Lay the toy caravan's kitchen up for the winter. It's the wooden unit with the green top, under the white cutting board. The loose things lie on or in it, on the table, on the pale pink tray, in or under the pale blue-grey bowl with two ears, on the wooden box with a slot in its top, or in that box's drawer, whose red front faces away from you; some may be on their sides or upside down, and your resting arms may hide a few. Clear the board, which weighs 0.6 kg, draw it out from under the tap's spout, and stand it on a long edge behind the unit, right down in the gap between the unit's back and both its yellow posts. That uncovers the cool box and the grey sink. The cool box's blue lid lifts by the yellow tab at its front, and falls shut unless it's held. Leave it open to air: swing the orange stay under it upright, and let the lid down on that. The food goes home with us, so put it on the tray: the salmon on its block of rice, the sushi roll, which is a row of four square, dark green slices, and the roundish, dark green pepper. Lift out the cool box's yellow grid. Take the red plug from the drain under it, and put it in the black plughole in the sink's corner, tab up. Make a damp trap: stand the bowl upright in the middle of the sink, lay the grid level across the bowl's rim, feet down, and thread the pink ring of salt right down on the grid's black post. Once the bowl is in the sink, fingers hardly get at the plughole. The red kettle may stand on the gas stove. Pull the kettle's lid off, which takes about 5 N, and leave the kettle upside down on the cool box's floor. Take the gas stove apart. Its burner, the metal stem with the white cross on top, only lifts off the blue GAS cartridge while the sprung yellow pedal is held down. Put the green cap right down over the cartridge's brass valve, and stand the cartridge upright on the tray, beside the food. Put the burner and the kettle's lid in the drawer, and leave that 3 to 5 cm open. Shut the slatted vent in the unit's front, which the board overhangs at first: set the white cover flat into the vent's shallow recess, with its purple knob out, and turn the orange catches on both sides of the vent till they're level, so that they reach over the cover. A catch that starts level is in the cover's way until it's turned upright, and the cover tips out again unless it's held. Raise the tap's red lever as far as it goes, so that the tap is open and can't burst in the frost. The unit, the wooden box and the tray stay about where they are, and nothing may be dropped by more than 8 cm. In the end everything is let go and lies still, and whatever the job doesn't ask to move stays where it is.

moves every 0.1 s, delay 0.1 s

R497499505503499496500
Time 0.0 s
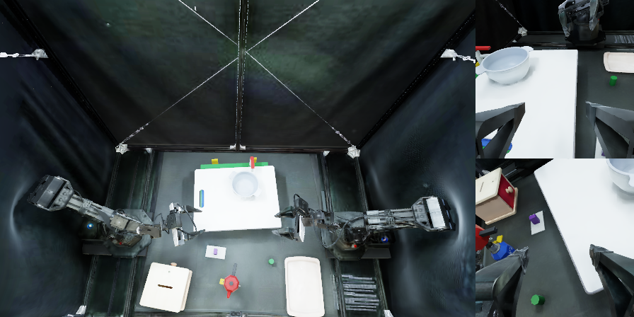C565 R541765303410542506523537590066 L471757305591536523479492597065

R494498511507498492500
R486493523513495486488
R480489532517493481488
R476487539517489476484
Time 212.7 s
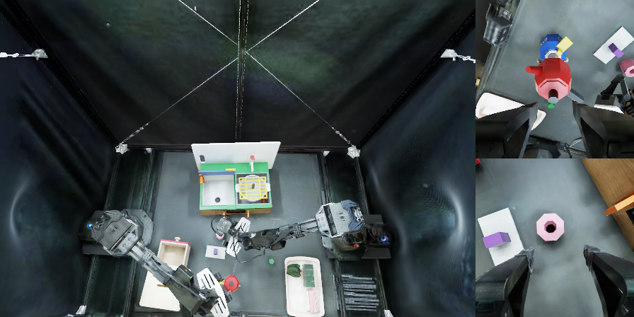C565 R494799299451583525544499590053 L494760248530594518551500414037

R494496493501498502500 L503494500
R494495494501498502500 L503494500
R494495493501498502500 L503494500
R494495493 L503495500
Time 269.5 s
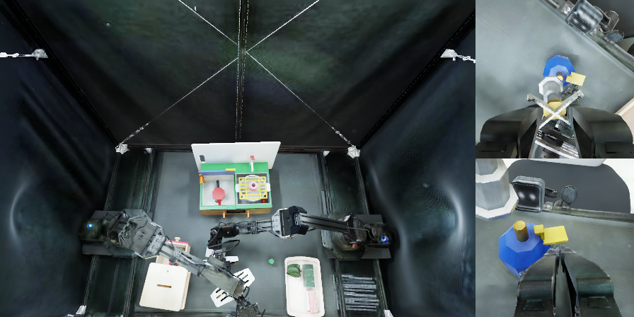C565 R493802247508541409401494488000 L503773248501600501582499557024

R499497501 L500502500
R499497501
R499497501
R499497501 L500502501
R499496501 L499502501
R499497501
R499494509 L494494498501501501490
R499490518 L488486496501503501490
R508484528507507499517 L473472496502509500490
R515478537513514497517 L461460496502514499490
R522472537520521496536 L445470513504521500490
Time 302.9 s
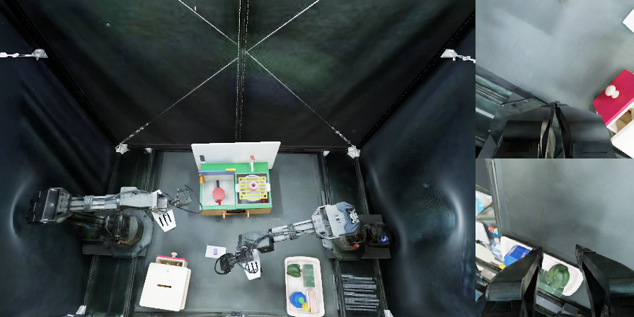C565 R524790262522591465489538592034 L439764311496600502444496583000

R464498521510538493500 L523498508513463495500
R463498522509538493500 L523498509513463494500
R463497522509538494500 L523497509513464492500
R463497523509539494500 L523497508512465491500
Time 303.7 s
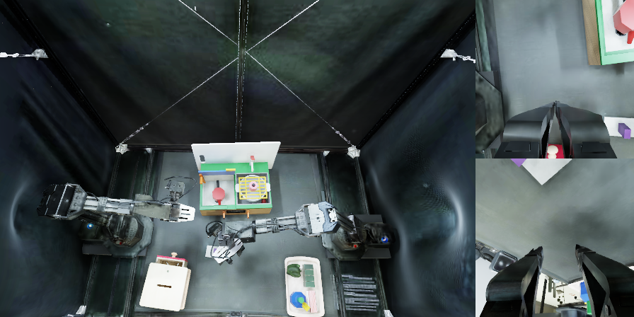C565 R502793274511595470578510562035 L448764315497597524400496504000

R463496525506539497500 L510496504504493496500
R463496525506539497500 L508496503503498497500
R466495523505536498500 L506496502503500498500
R469494521505533499500 L506496501502500498500
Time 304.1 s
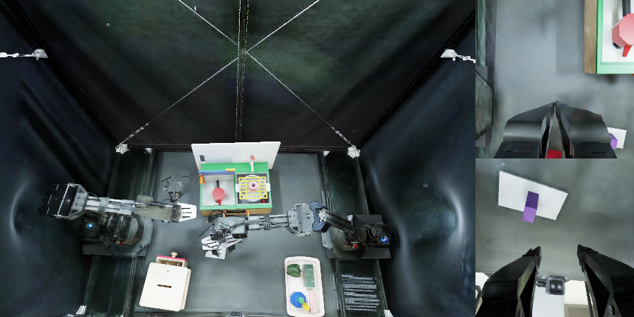C565 R491795281505596473598500518038 L449764315498597526400499495000

R475493517504524501500 L505496501
R481492515503517502500 L505496502
R487492512502510502500 L505497502
R491491510502505503500 L505496502
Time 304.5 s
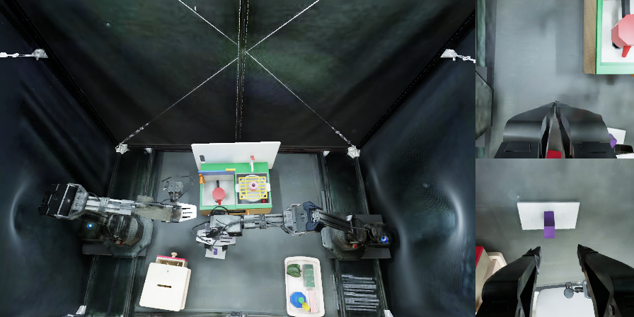C565 R484796285501597476599496489038 L450764315498596526400500495000

R493490508501502503500 L505496501
R494490508501502503500 L505496501
R494490508501502503500 L505496501
R494491507501502503500 L505496502
R494491508501502503500 L505497502
R494491507501502503500 L505496501
R494491507501502503500 L505497501
R495491507501501502500 L505496501
R494490508502502503500 L505496501
R494491507501502503500 L505496502
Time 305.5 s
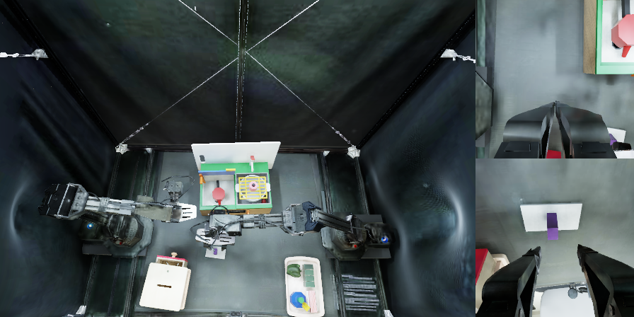C565 R484796285501597476599496489038 L450764315498596526400500495000

R494490507501502503500 L505497502
R495491507501502503500 L505496502
R495491507501502503500 L505496501
R494497505501501503500 L505496501
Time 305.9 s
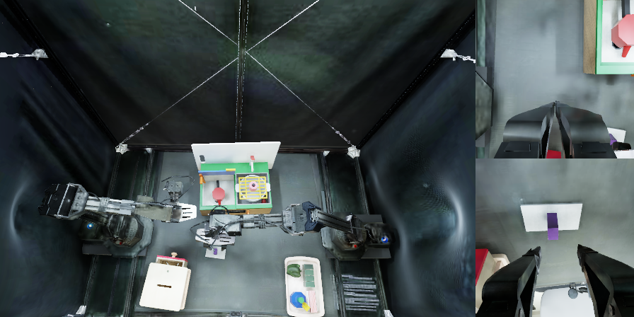C565 R484796285501597476599497489038 L450764315498596526400500495000

R495504502501500502500 L505497501
R495515499 L505496501
R496523497 L505496502
R497522496 L505496501
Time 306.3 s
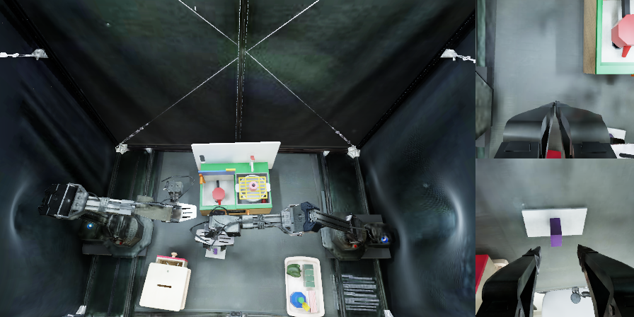C565 R483800285500597476599497488038 L450764315498596526400500495000

R497519495 L505496501
R497513495 L505497501
R497509495 L505496502
R497503498 L505496501
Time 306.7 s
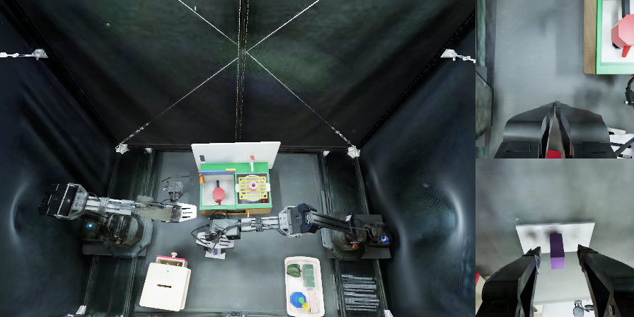C565 R483809283500597476599497488038 L450764315498596526400500495000

R497498500 L505496501
R497495501 L505496501
R496494501 L505497502
R496494501 L505497502
R497494500 L505496501
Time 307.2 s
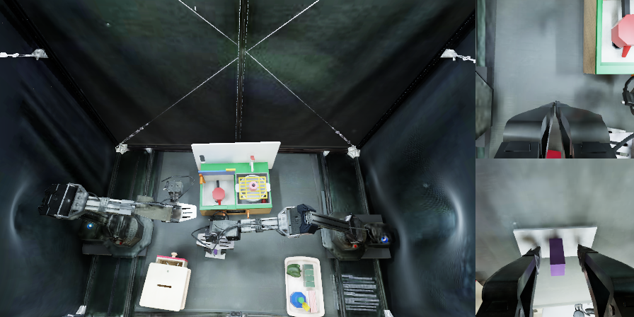C565 R483810283500597476599497488038 L450764315498596526400500495000

R496494501501499502500 L505497501
R496493501501499502500 L505496501
R496494501 L505496501
R496494501501499503500 L505497501
R496494501501499503500 L505497502
R496493501 L505496501
R497493501 L505497501
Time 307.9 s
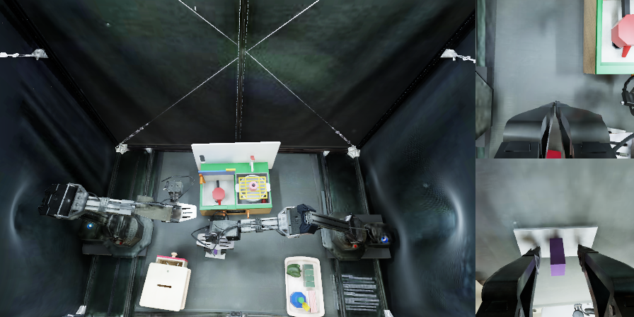C565 R483810283500597476599497488039 L450764315498596526400500495000

R497493500 L505496501
R497494501 L505497502
R496492501 L505496501
R495490501 L505496502
R496490501 L505497501
R495491502 L505497501
R495491502501500502461 L505496501
R495491502501500502461 L505496501
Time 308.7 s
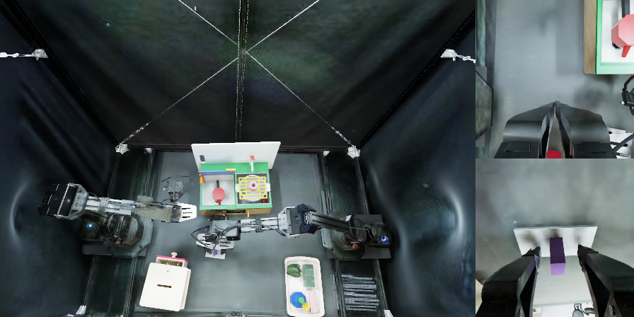C565 R483810283500597476599497488031 L450764315498596526400500495000

R496492502501500502476 L505496501
R495493502501500502487 L505497501
R495493502501500502487 L505496501
R495493502501500502487 L505497502
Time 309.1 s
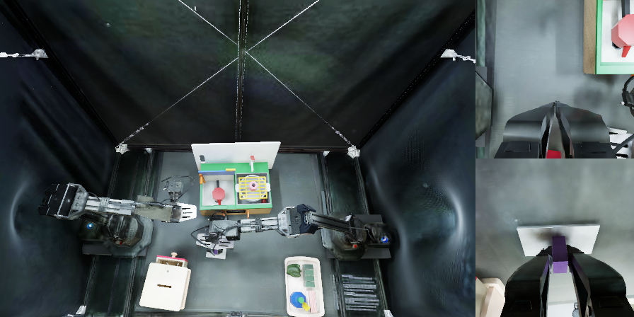C565 R483810283500597476599497489013 L450764315498596526400500495000

R495494502 L505496502
R495493502 L505497501
R495494502 L505496501
R496493502 L505497501
R496493502 L505496502
R496493502 L505497502
R496493502 L505497502
R496493502 L505497501
R496493501 L505497501
R496494501 L505497501
R496494501 L504497502
R496494501 L505496502
R496493501 L505497501
R498484500 L505497501
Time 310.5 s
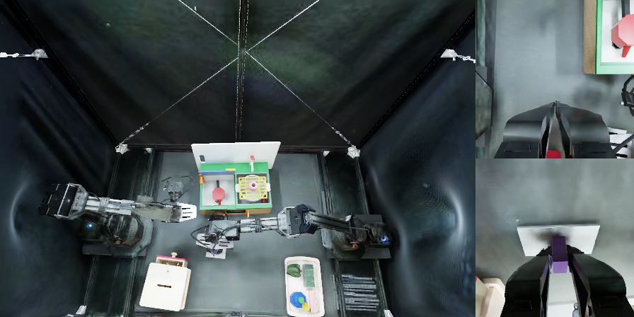C565 R482809283500597476599497489013 L450764315498596526400500495000

R501476500 L505496501
R505470505511500501490 L505497501
R507466510521500501490 L505497501
R512472514530499500490 L515498503
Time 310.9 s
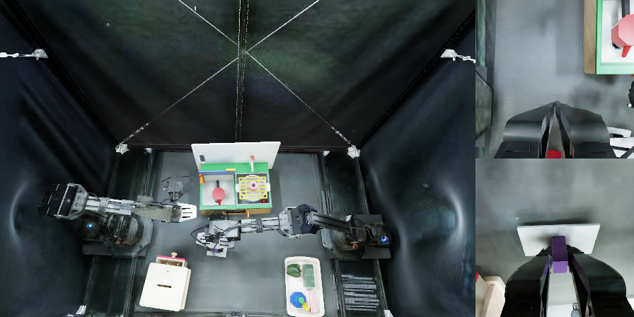C565 R484805285502599487599497488013 L450764315498596526400500495000

R515480517536498499490 L524501506
R517484521539498499490 L544504510
R518486523540498498490 L558507514
R517484525540499498490 L571509517502501498500
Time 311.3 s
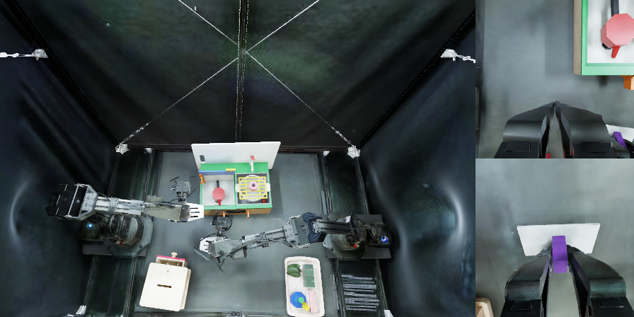C565 R490801291505595531599498490013 L461766317498597526400499494000

R518485526541499498490 L578511519502501498500
R518489525541499497490 L574509518502501498500
R519493524541499496490 L568507517502501498500
R519494524541499496490 L552503513502501497500
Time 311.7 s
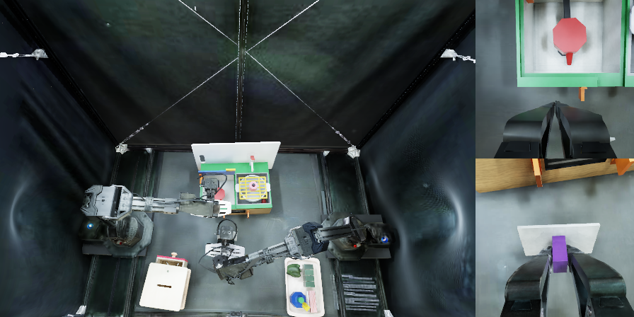C565 R496797298507570572600500491013 L486772322497597526400499495000

R519493525542499496490 L538501511502500498500
R518493524540499496490 L521496508502500498500
R517492523539498496490 L511494506502501498500
R513496527529499497490 L506492504502501497500
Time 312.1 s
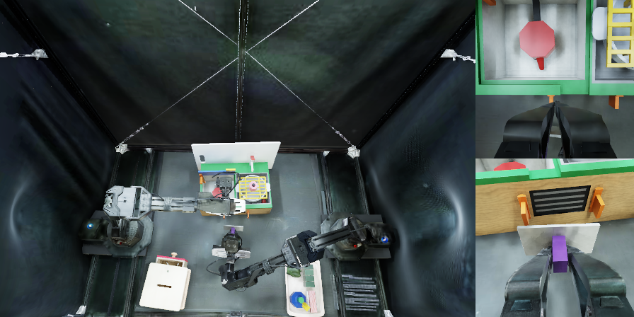C565 R502795306508529595600499492013 L494774324497597526400498495000

R509500531521499498490 L505492504502501497500
R504503530511499499490 L505492504502501497500
R502503529506501500490 L505492503502501498500
R502502520503501500490 L505492504502501498500
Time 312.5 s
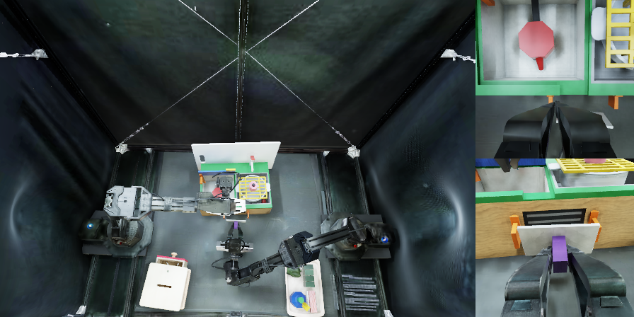C565 R504796313506514599600499494013 L494774324497597526400499495000

R502500511 L504492504502501497500
R501500506 L504492504502501497500
R501499505 L504492503502501498500
R501498504 L504492503502501498500
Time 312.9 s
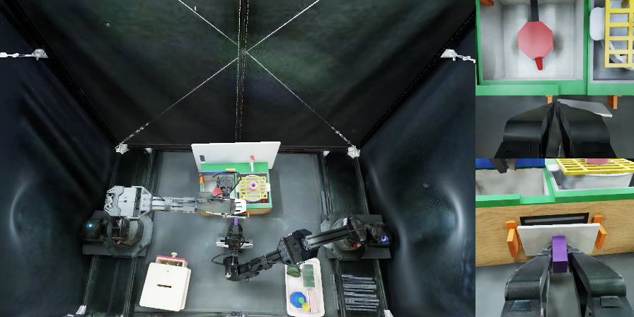C565 R504797316507513599600498493013 L494774324497597526400499495000

R501499504 L504492503502501498500
R501499504 L504492504502500497500
R501499504 L504492504502500497500
R501499504 L505493503502501497500
R501499504 L504493504502501498500
R501499503 L504492503502501497500
R501500503 L504492504502500497500
R501500502 L504492503502501498500
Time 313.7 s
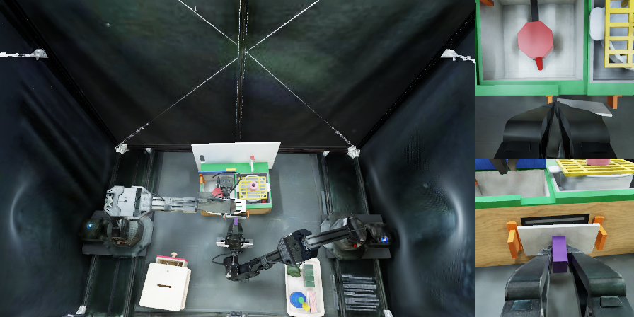C565 R504797316506512599600499494013 L494774324497597526400499495000

R501500502 L503493503502501498500
R501499502 L504492503502501498500
R501499502 L504492504502500497500
R501499502 L504492504502500497500
R501499502 L504493504502501497500
R501499502 L504492504502500498500
R501499502 L503493503502501498500
L504492503502501498500
L504492503502501497500
L504492503502501497500
R500499505500500501490 L504492503502501497500
R501499510499500503490 L503492504502500498500
R500499512499500503490 L503492504502500498500
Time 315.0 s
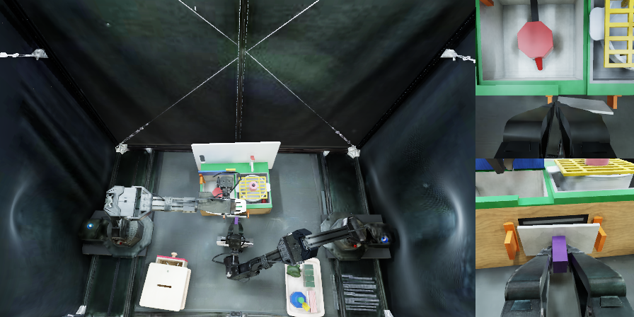C565 R505798318507511599600499493013 L494774324497596526400499495000

R499497511 L503493503502501498500
R498494510 L503493503
R497493509 L504493503
R497493506 L504493502
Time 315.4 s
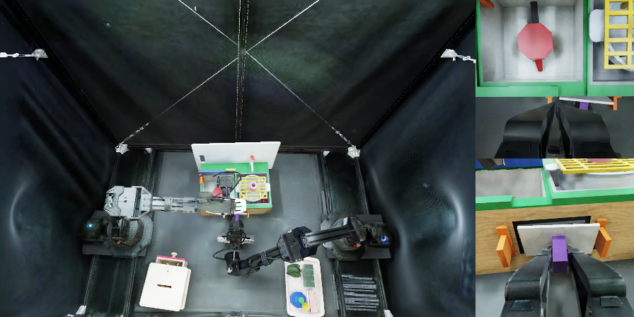C565 R505798321506512599600500494013 L494774324497596527400499495000

R498494505 L503493502
R498494504 L504493502
R498494504 L504493502
R498494504 L503493502
R498494504 L504493502
R498494504 L504493502
R498494504 L504493502
R498494504 L504493502
R498494504 L504493501
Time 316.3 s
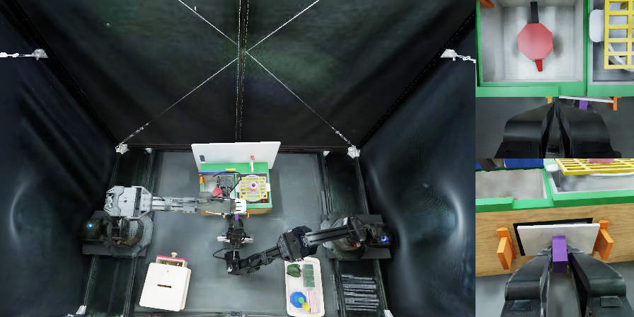C565 R505798321506512599600500494013 L494774324498596527400499495000

R498494504 L503494501
R498494504 L502495501
R498494504 L501496500
R499494504 L501497500
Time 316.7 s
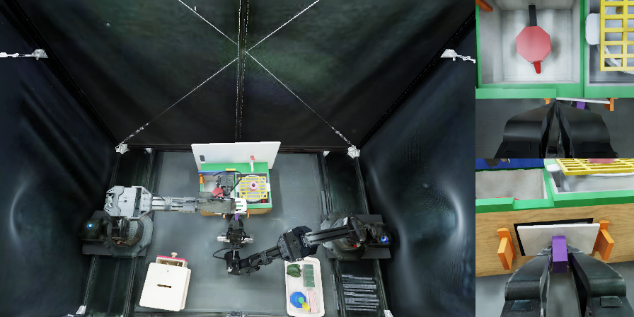C565 R505798321506512599600500494013 L495773325498596528400500495000

R500495503 L500497499
R500497503 L500497499
R500498503 L500497499
R500498503 L500497499
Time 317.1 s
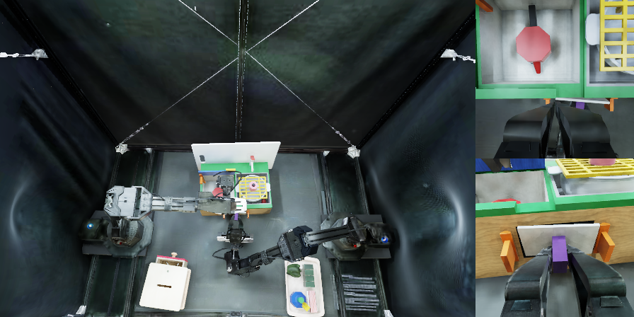C565 R504797321506513599600501494013 L495773325499596528400500496000

R500498503 L500498499
R500498503 L500497499
R500498503 L500498500
R500498502
R500498502 L500498500
R500499502
R501499502
R501499502
R500499502
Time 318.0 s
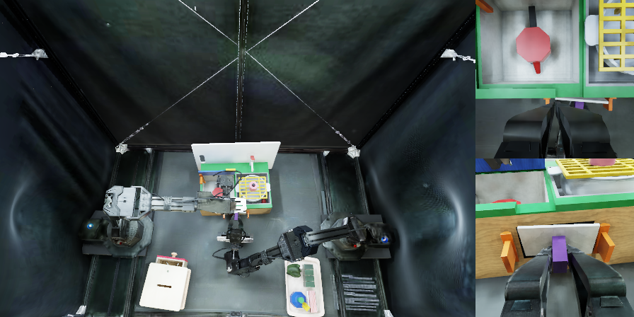C565 R504797321506513599600501494013 L495772325499596528400500496000

R500499502
R501500503
R500499502
R501500503
R498500502
R496501501
R494501501
R494504501
R495505501
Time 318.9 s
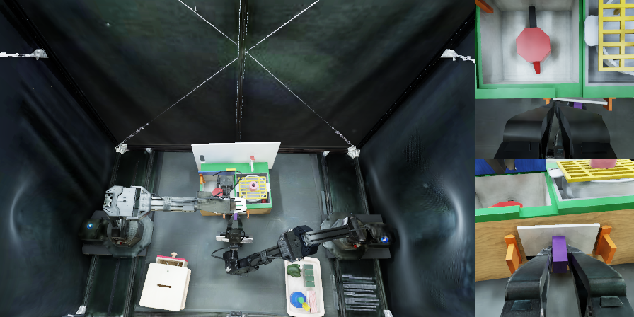C565 R503796321507513599600501493013 L495772325499596528400500496000

R495505501
R496508502
R496511501
R497514502
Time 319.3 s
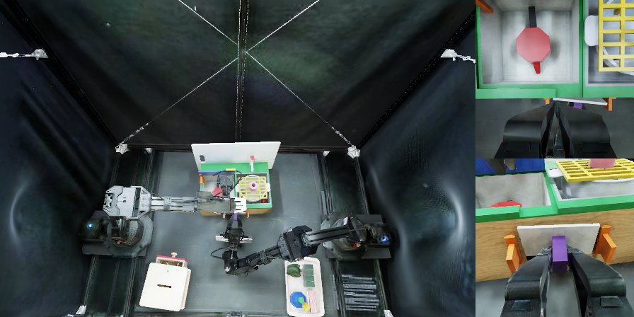C565 R503796321508513599600501492013 L495772325499596528400500496000

R498517502
R497519502
R498521502
R498520502
